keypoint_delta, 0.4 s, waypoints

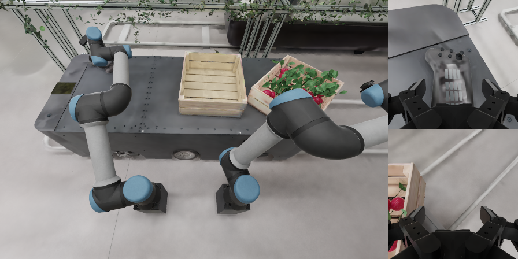R 894 596 554, 39 84 39, 71 -1 -70, 85. L -664 748 1037, -43 80 43, 45 -22 87, 85. Camera 832, 2 86 51, 100 -2 0

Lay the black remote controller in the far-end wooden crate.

R500500500497500503503500497 L499548499501500504498502496
